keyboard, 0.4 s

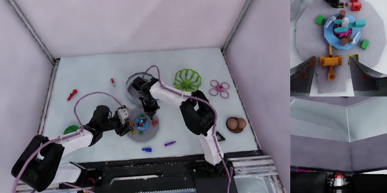R 17 890 387, -3 100 5, 96 2 27, 0. L -94 868 332, 78 50 38, 44 -1 -90, 55. Camera 923, -1 87 49, 100 1 0

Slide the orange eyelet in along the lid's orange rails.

-
